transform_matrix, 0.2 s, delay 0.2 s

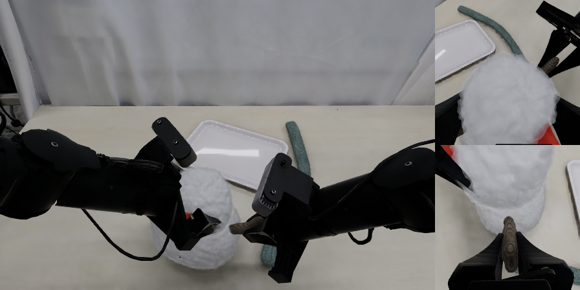R 233 -74 120, 25 59 -76, 93 -37 2, 13. L 259 16 156, 38 -62 -69, -86 -50 -2, 93. Camera 5 -3 494, 75 -3 -66, -1 -100 3
right matrix: 0.267 0.930 0.253 0.233 0.717 -0.367 0.593 -0.074 0.644 0.023 -0.764 0.120; gripper: 0.013
left matrix: 0.337 -0.863 0.376 0.259 -0.600 -0.505 -0.620 0.016 0.725 -0.017 -0.688 0.156; gripper: 0.093

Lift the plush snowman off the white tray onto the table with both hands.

right matrix: 0.291 0.927 0.237 0.229 0.720 -0.375 0.584 -0.075 0.630 0.001 -0.776 0.112; gripper: 0.000
left matrix: 0.353 -0.871 0.343 0.255 -0.612 -0.492 -0.619 0.015 0.708 0.009 -0.706 0.148; gripper: 0.053
